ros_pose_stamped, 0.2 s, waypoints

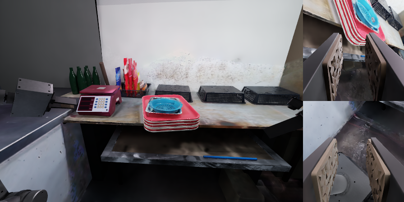R 366 -311 265, 27 67 -69, 62 -67 -41, 23. L 556 330 259, 65 -65 -38, -24 -66 72, 18. Base. Head 0 21. Camera 71 -1 462, 93 1 -36, 2 -100 0
right_pose: {position: {x: 0.3658, y: -0.3109, z: 0.2654}, orientation: {x: -0.879, y: -0.267, z: -0.249, w: 0.306}}
right_gripper: {position: 0.0228}
left_pose: {position: {x: 0.5557, y: 0.3301, z: 0.2585}, orientation: {x: 0.830, y: 0.041, z: 0.373, w: 0.413}}
left_gripper: {position: 0.0181}
base: {forward: 0.0000, left: 0.0000, turn_left: 0.000}
head: {pan: 0.000, tilt: 0.362}

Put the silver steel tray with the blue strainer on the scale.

right_pose: {position: {x: 0.3658, y: -0.3107, z: 0.2652}, orientation: {x: -0.878, y: -0.268, z: -0.250, w: 0.306}}
left_pose: {position: {x: 0.5556, y: 0.3300, z: 0.2585}, orientation: {x: 0.831, y: 0.039, z: 0.372, w: 0.412}}
left_gripper: {position: 0.0174}
base: {forward: 0.0086, left: -0.0051, turn_left: 0.005}
